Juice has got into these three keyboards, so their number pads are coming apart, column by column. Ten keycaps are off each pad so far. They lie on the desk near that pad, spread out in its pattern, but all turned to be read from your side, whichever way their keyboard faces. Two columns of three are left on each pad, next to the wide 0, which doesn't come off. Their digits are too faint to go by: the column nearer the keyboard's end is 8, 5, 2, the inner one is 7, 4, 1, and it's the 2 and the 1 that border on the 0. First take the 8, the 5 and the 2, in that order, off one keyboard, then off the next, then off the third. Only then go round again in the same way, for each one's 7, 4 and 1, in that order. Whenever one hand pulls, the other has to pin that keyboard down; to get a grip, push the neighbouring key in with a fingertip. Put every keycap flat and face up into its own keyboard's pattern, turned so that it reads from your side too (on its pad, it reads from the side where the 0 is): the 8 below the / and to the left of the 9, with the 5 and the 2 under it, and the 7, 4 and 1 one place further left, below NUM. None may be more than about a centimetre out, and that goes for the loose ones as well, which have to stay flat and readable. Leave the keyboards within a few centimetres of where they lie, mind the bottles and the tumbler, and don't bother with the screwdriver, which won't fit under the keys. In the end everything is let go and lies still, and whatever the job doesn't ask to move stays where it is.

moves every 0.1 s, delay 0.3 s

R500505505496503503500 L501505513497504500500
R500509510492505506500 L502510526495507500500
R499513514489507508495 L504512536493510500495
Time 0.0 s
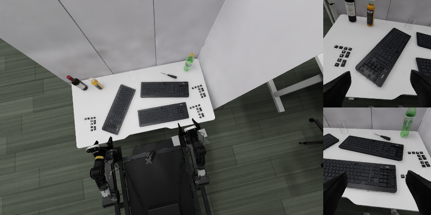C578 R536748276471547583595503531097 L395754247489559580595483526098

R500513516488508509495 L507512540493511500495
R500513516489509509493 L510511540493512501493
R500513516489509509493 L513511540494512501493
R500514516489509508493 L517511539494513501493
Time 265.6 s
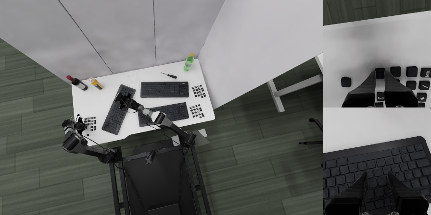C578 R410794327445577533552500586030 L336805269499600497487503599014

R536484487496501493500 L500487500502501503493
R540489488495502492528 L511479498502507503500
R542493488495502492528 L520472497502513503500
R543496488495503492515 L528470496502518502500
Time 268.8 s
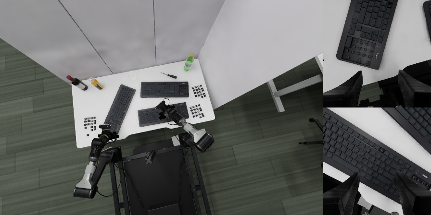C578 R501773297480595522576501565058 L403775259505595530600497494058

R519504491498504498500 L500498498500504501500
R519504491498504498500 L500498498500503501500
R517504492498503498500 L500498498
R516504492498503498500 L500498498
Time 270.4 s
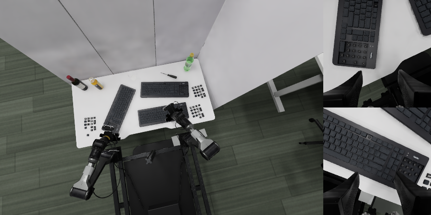C578 R513772294482595525583501556058 L406774258507595530598499480058

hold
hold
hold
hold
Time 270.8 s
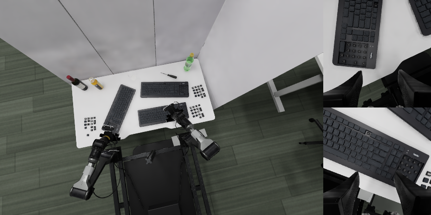C578 R514773293483596524583500556058 L406774258507595530598499480058

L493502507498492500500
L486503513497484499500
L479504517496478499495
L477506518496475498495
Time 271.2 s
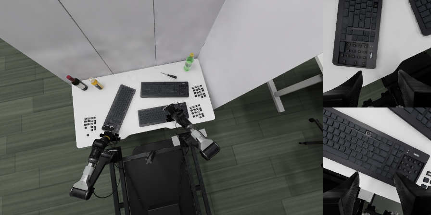C578 R514773293483596523583501556058 L406774258507595530598499481058

L476506519497475498493
L475506518497474497493
L472507516497474497493
L471508515497474497493
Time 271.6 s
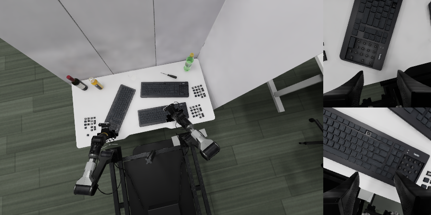C578 R514773293483596523583501556058 L400775261501597526600499502053

L471509513497474497493
L470509512498474497493
L468510510498474496493
L467511508498474496493
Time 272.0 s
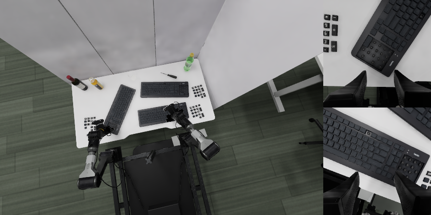C578 R514773293483596523583501556058 L389778265495598519595498533042

L466512506498474496493
L466513504499473497494
L465514502499473497500
L464515500499473497500
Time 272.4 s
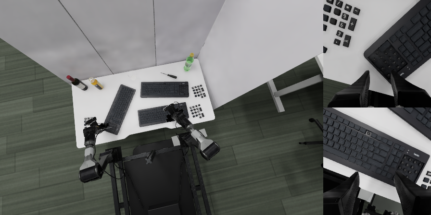C578 R514773292483596523583501556058 L380780267494599514584498554033

L463516497499473497500
L462517495499473497500
L463518492499474497500
L463518490499474497500
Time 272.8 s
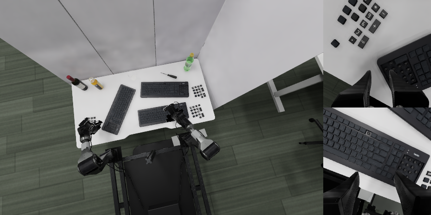C578 R514773292483596523583501556058 L368785266493599508563498578029

L464518488500474497500
L464518487500474497500
L467517486500476497500
L471516486500479497500
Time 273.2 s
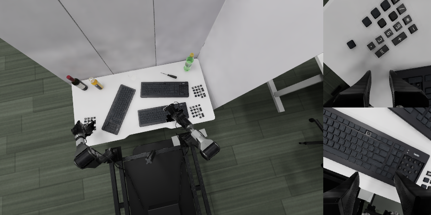C578 R514773292483596523583501556058 L356790262495600503539499592029

L480512491500485498500
L483510492501487499500
L485510492501487499500
L487508493501489499500
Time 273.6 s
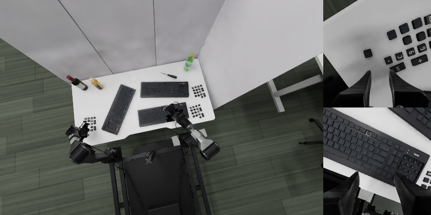C578 R514773292483596523583501556058 L348795257497600500519500598029

L489508494501490499500
L490507494501491499500
L490507494501491500500
L493508497501493500500
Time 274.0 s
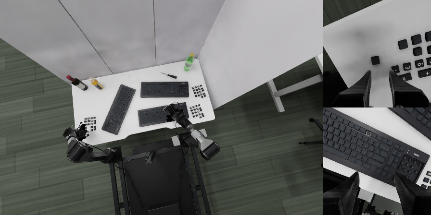C578 R514773292483596523583501556058 L344797255498600500511501599029

L496510499501495500500
L497511500501496500500
L498512500501497500500
L499510499501497500500
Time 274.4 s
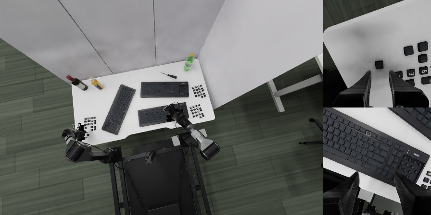C578 R514773292483596523583501556058 L342798254499600499505501600029

L500507499501497499500
L502506498500497499500
L502505497500497499500
L502505497500497499500
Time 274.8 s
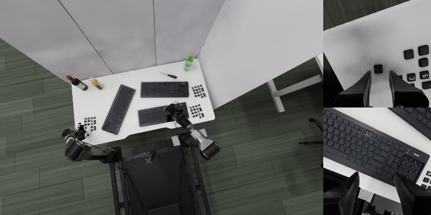C578 R514773292483596523583501556058 L341800254498600500505500600029

L502505497500497499500
L502504498
L501503499
L501501499
hold
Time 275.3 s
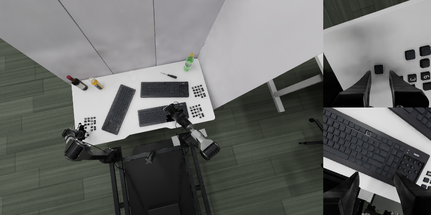C578 R514773292483596523583501556058 L341801254498600500504500600029

hold
hold
hold
L499502501500499500500
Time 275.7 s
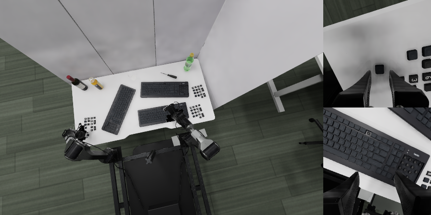C578 R514773292483596523583501556058 L342802254499600500502500600029

L499505501
L499507501
L500508500
L501507500
L501507500
L500507500
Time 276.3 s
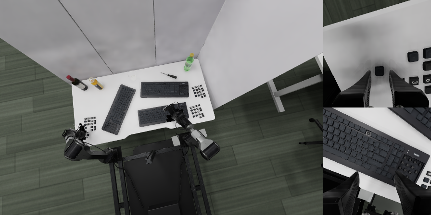C578 R514773292483596523583501556058 L342803254499600500501500600029

L500506501
L500504501
L501502501
hold
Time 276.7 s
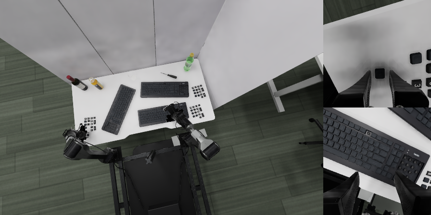C578 R514773292483596523583501556058 L342805254499600500501500600029

hold
L501501500500500500495
L501501500500499500495
L500501500500499500493
L500500500500500500493
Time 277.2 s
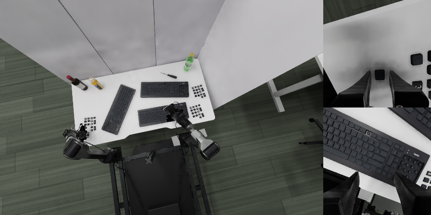C578 R514773292483596523583501556058 L342806254499600500501500600028

L500500500500500500493
L500500500500500500493
L500500500500500500493
L500500500500500500494
